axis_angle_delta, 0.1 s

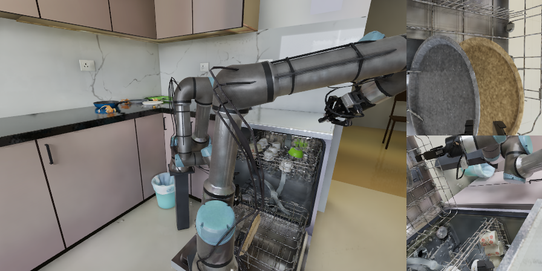R 487 -237 941, -14 76 -63, -11 62 77, 0. L 216 -56 479, 35 -45 -82, 52 -64 57, 21. Camera -158 -838 1115, 24 92 -30, 97 -26 0

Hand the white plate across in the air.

right position: 0.0 0.0 0.0; rotation: 0.79 -0.52 -0.31 0.1
left position: -1.0 3.0 9.2; rotation: 0.11 0.84 -0.54 9.1; gripper: 2.2
